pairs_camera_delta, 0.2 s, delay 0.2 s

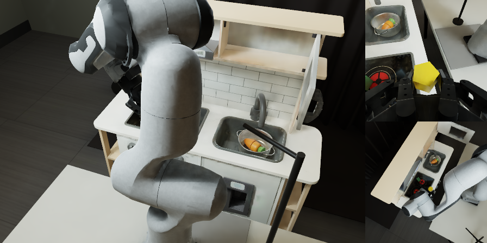R -92 -28 1037, 60 79 14, -53 52 -66, 36. Camera 822, 0 -75 -66

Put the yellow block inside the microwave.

position x=+109 y=-67 z=-76 rotation rx=+2.9 ry=-22.3 rz=-23.1 grip=-36
